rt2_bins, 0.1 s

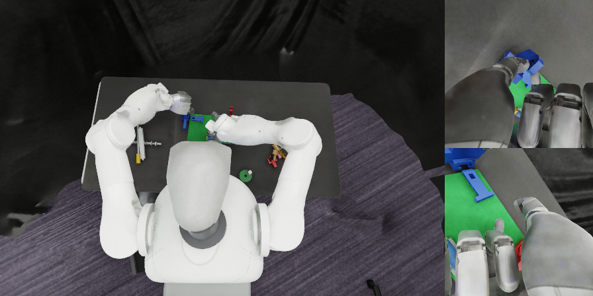R 499 -24 69, 73 56 -40, 41 11 90, 34, tips -40 -78 198, -37 -118 196, -17 -77 100, 3 -78 93, 23 -84 83. L 555 105 78, 49 -7 -87, -11 -99 2, 10, tips -40 85 193, -40 103 193, -20 75 101, 1 77 96, 18 80 85. Camera -9 -42 1240, 30 -2 -95, -2 -100 1

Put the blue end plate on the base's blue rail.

0 128 128 128 128 128 128 159 128 128 128 128 128 128 128 128 128 128 128 128 128 128 128 127 126 128 128 129 127 255 128 128 128 128 128 128 128 128 128 128 128 128 128 128 128
